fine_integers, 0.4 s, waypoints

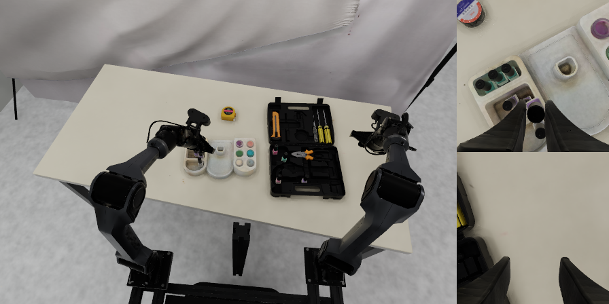R 379 -477 136, 33 -18 -93, -46 -89 1, 40. L 398 129 147, 44 -23 -87, -52 -85 -4, 14. Camera -132 15 962, 51 1 -86, 0 -100 -2
37946,-47724,13645,29084,-7070,5656,3982,39768,12859,14652,28288,-8146,7598,1375

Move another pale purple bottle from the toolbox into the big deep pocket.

37952,-47703,13668,29072,-7056,5656,4008,40251,17133,14276,28087,-8212,8281,0
